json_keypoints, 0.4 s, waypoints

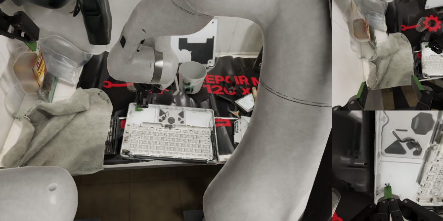R 451 -1 29, -2 18 -98, -100 -8 0, 1. L 345 269 371, 43 -1 -90, -2 -100 0, 87. Camera -125 -5 694, 64 -11 -76, -10 -99 6
{"right": {"points": [453.2, -22.6, 147.0, 461.5, -0.2, 28.9, 440.9, -2.0, 29.0]}, "left": {"points": [293.7, 269.8, 479.2, 343.8, 215.4, 370.6, 346.2, 322.7, 370.9]}}

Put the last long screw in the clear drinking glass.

{"right": {"points": [453.4, -21.3, 175.5, 461.4, 0.5, 57.3, 441.4, -1.2, 57.4]}, "left": {"points": [293.8, 269.8, 479.2, 343.8, 215.3, 370.6, 346.2, 322.7, 370.9]}}
